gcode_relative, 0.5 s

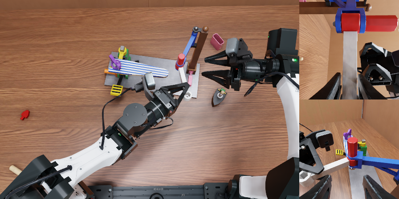R 333 -136 287, 25 92 -31, 96 -27 -3, 42. L 289 -73 243, 62 -79 -1, 0 -1 100, 20. Camera 27 32 912, 33 -1 -95, -2 -100 0

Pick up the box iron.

T1 G91 G1 X-0.4 Y0.4 Z0.0 A0.2 B0.0 C0.1 S42.1
T2 G91 G1 X-0.2 Y0.0 Z-0.3 A0.0 B0.0 C0.0 S0.0
